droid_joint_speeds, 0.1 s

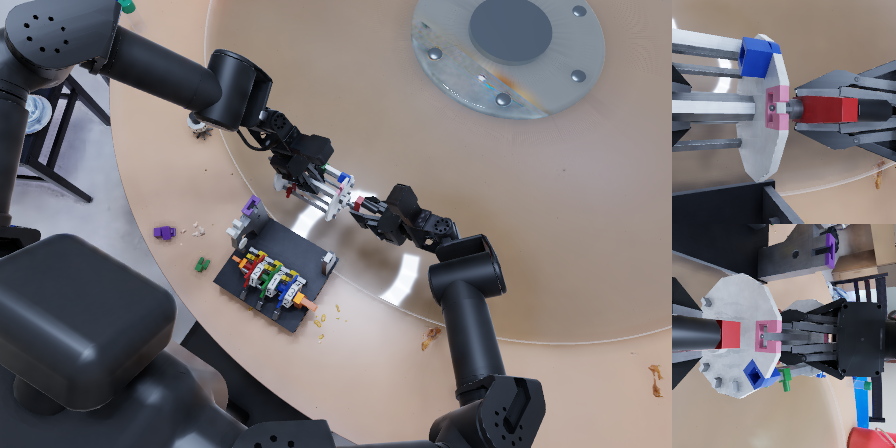R joints -52 -51 73 -83 -41 -3 52, 451 -108 156, 0 87 -50, 100 0 0, 24. L joints 71 158 41 -93 78 12 -23, 452 12 151, -1 -50 -87, -100 0 1, 20. Camera 162 -221 1010, 26 16 -95, 52 -85 0

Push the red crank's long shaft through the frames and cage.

[0.00, -0.01, 0.00, 0.04, 0.00, -0.04, 0.04, 1.00, 0.00, -0.01, 0.00, 0.01, -0.01, -0.01, -0.02, 1.00]
